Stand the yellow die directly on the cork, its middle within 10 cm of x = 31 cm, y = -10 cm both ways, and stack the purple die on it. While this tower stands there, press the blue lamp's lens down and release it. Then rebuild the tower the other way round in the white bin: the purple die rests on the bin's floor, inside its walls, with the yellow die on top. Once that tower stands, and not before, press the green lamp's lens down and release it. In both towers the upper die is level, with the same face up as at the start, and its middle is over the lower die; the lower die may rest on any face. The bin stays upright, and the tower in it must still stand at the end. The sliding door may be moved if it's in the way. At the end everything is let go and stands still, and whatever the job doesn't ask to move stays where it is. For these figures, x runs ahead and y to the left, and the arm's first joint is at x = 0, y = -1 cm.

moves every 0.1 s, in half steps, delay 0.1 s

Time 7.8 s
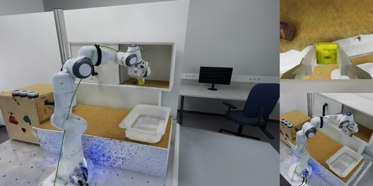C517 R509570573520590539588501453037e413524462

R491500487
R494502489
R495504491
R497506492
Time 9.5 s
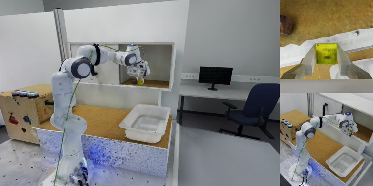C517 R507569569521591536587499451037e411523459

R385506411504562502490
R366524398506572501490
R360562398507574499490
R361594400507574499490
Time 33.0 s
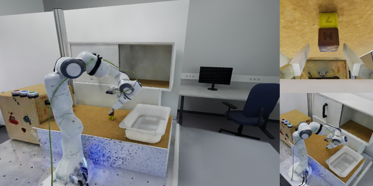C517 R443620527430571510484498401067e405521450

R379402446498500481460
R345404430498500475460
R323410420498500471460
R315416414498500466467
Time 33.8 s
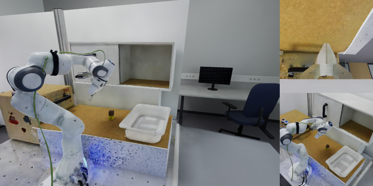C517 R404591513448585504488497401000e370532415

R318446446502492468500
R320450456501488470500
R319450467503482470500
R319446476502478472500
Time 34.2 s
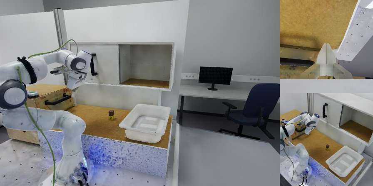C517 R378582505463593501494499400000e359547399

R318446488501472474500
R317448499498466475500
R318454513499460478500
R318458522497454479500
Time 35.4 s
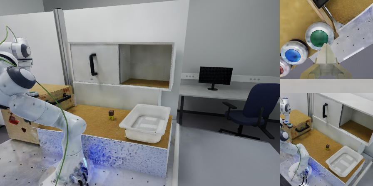C517 R300567512498600501562501422000e356539414

R387508567498438499500
R414514553497450501500
R447520537497466501500
R470526526497476501500
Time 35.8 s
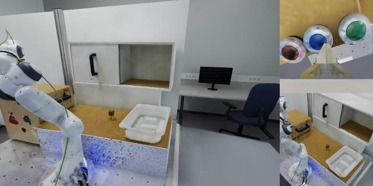C517 R283570520500600501581500441000e353536428

R487524518497484501500
R493522515497488501500
R497518516497492501500
R499518517497492501500
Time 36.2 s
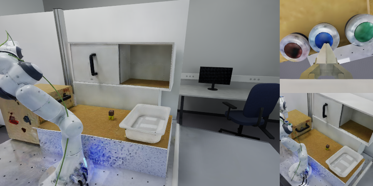C517 R280571520500600501584500446000e353535431

R499518517497494501500
R500518515497494501500
R500516515497494501500
R500516515497494501500
R501516516497494501500
R500516515497494501500
R500516515497494501500
R500516515497494501500
R501516516497494501500
R500516515497494501500
R500516515497494501500
R500514513
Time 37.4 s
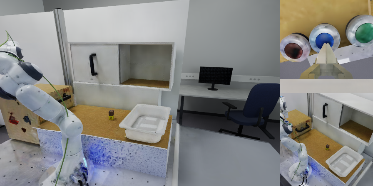C517 R280572521500600501584500446000e353535431

R501514512
R501514512
R499514511
R499514511
R499514511
R501512512
R501512512
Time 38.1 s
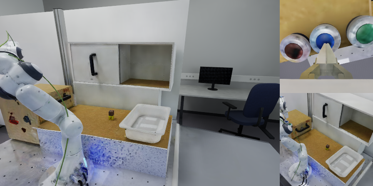C517 R280572521500600501585500447000e353535431

R502512510
R501510507
R500508504
R500508504
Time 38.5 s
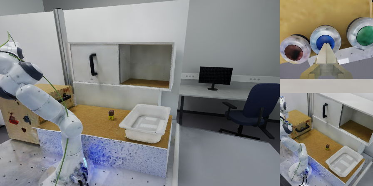C517 R280572522500600501585500447000e352535431

R500508504
R500514504
R500520504
R500524504
R498528504
R499530502
R497526501
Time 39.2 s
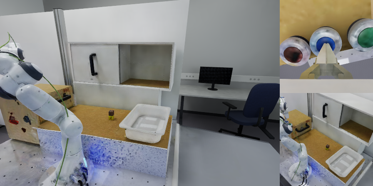C517 R281574522500600500585500447000e352536431

R498526499
R498528499
R498528499
R499534497
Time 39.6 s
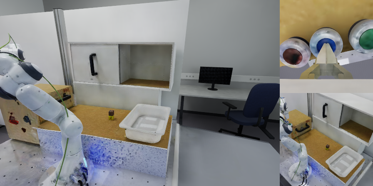C517 R280575523500600500585500448000e352536431

R500500500500500500500
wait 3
R500502500
R500506500
R500506500
R500508500
R500508500
R500508500
R500508500
R500508500
R500508500
R500508500
R500508500
R500508500
R500508500
R504494500
R508480502
R540468503503496499540
R570454506503492497540
R622448508506488496540
R659450505508484493536
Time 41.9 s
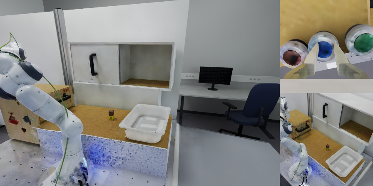C517 R285572524500600503586501449038e354535429

R686462502506482492522
R698476501506480492509
R702494501503482493500
R703508499503482493500
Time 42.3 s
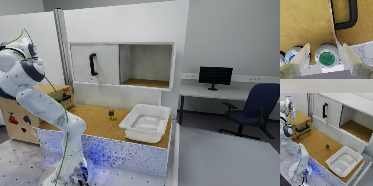C517 R310565527501600506590502457067e362533421

R701526498501484494500
R699538498500484496500
R695550498498486495500
R693560497497486497500
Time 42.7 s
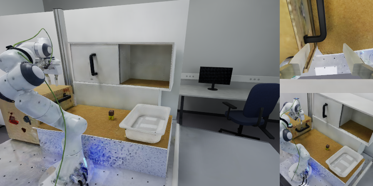C517 R339566528500600506593502464067e367534414

R691568498495488497500
R687572496493488497500
R685576495492488498500
R682578496490488498500
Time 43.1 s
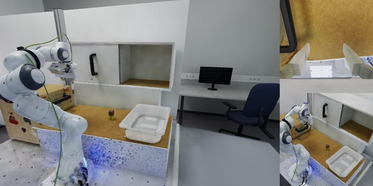C517 R368574528499600503595502469067e370534410

R681580495490488498500
R682580498488488497500
R682582503486490498500
R682582503486490498500
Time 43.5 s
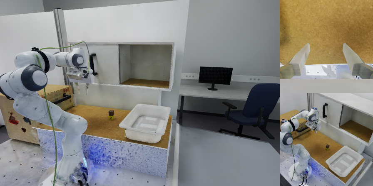C517 R395585527497600500596503474067e374532411

R683584505484490497500
R683584505483488499500
R676584506483488499500
R671582506483490499500
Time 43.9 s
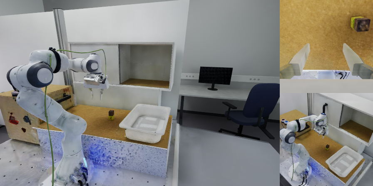C517 R421596527497600495597502478067e378528419

R644574507484492497500
R618566506486492498500
R578550507488494497500
R551536508491494496500
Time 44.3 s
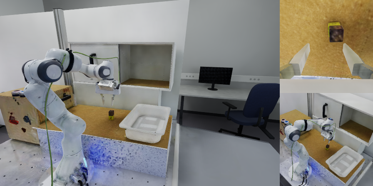C517 R441608526495599490598503480067e385523430

R532522508494496495500
R521514507494496493500
R518506504494496493500
R516504503494496493500
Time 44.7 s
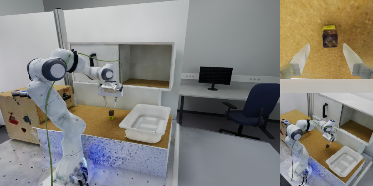C517 R444612527495599488598503481067e387522433

R514504502494496495500
R514504502495498496500
R514504502495498496500
R514504502495498496500
R514504502495498496500
R514504502495498496500
R514504504495498496500
R511502505
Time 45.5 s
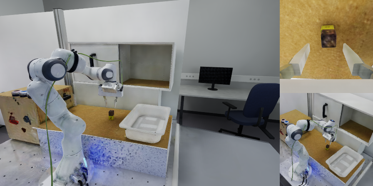C517 R445612526496599487598502482067e388522434

R506500505
R505496504
R503496503
R503494503
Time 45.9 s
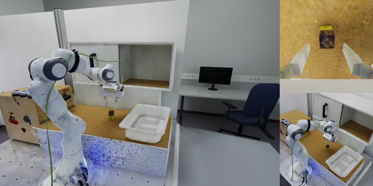C517 R445613527497599487598501483067e388522435

R503496503
R503496503
R503496503
R503496503
R503496503
R501496503
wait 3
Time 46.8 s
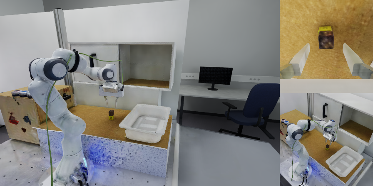C517 R446612527497599487599500483067e389522435

hold
R497514497
R498528495
R498552490
R497572488
R496576485
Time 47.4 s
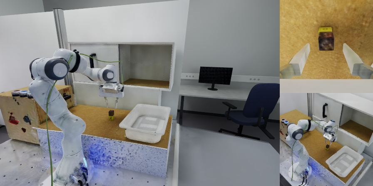C517 R446615527497599486599501483067e389522436

R496570485
R495552487
R497538488
R498520490502502496460
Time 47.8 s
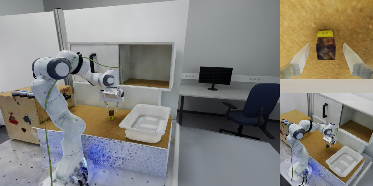C517 R446624526496599485599501483067e390521438

R497508492502502496460
R498492495503502497460
R496480498503502497465
R498466499503502497465
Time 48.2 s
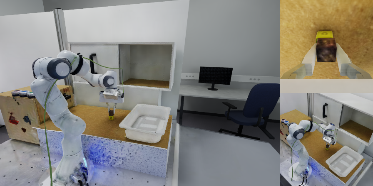C517 R446625526497599485599501484037e391521438

R497452501503502499465
R495456497
R492462494
R491476491
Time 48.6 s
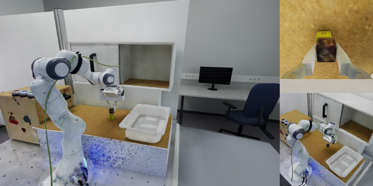C517 R447621527498599486599500483037e390521437

R490486489
R490490489
R490492489
R490492489
R490492489
R490492489
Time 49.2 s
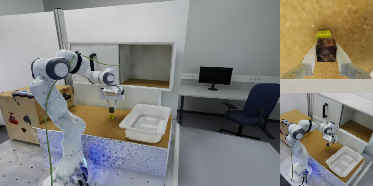C517 R447619527498599486599500483037e390521437

R491492491
R492494494
R495496497
R494500499
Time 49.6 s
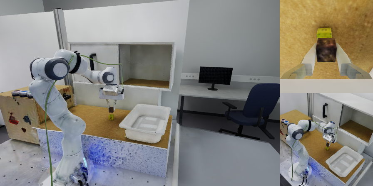C517 R446618526498599486599500483037e389522436

R496504500
R496504500
R496506500
R496506500
R496506500
R496506500
R496506500
R496506500
R496506500
R496504500
R497504503
R497502503
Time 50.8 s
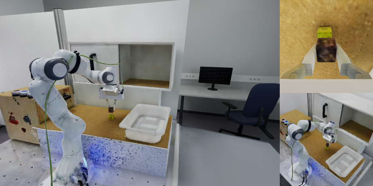C517 R446618526498599486599500483037e389522436

R498502504
R498502504
R512492497500498500490
R527484490500496500490
R560464475500490500490
R593442461500484500490
R632422444501476498490
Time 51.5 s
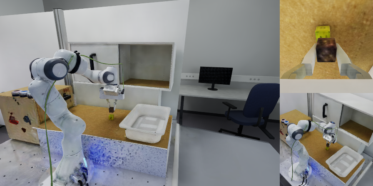C517 R448617524497599486599500484037e389522435

R656410435501474498490
R670412429499470497490
R674418429498468499490
R679440428496466500490
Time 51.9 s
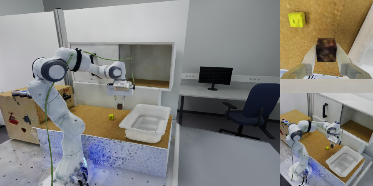C517 R468605514499599488600500494037e391522434

R684460431496464500490
R683498433493464501490
R680530436493464501490
R666576442492462498490
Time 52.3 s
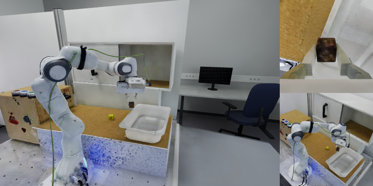C517 R491599502501599489600500509037e397521437

R653612450493462497490
R628638458493464497490
R605652463495466497490
R577638472495474497490
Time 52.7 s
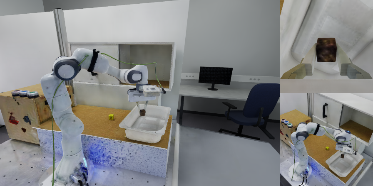C517 R510613494502599488597501524037e407521445

R553620481497480497490
R535584490497486497490
R524558496500488496490
R518534499502490496490
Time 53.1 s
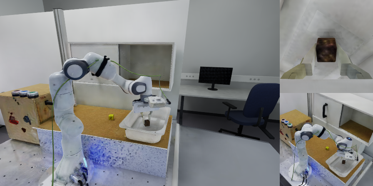C517 R517631491502599486595502531037e415523452

R518522499502492496490
R517514497502494496490
R517510497502494496490
R517510497502494496540
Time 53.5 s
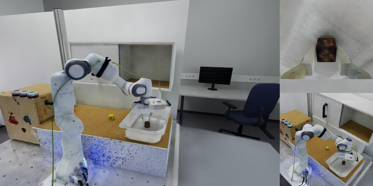C517 R517633491503599486595502532037e416523453

R515510496502494496540
R514510498502494496537
R514510498502494496517
R514510498502494496500
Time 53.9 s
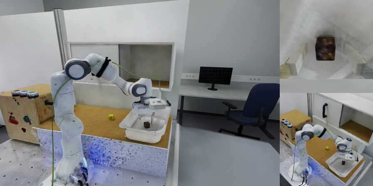C517 R517633492503599486595502532077e416523453

R514510498502494496500
R515510496502494496500
R511510496
R509508495
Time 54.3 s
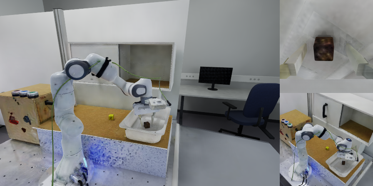C517 R518634492504599487594500533079e416523453

R505504498
R505502498
R505502498
R505502498
R505502498
R505502498
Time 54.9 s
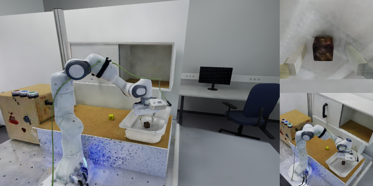C517 R518634491505599487594500534079e416523453

R503502499
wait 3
R500482504
R498464510
R493420521
R483378532500504500500
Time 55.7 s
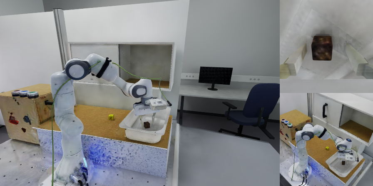C517 R519633491505599487594500534079e416523453

R462340544499510502500
R443318553499516502500
R409338559499524502489
R383368563497528501489
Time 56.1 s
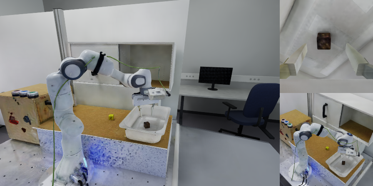C517 R516614497505599488595499531076e411522449

R350418567497532501494
R327456570497534503500
R311494569497536503500
R302518565498536504500
